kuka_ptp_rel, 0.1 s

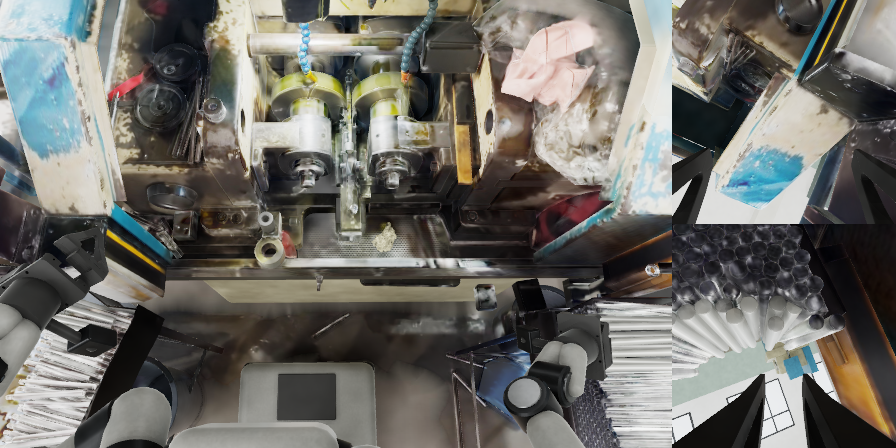R joints -80 113 -115 -124 -51 47 -37, 195 -559 252, 31 -77 -55, 93 12 35, 23. L joints 44 71 127 -140 29 -36 -90, 276 255 472, 77 1 -63, -35 84 -41, 89. Camera 104 -97 1080, 33 0 -94, 0 -100 0

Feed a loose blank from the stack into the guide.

R: PTP_REL {A1 0.74, A2 -2.52, A3 -0.29, A4 1.78, A5 3.90, A6 2.97, A7 3.00}
R: GRIP(24.0)
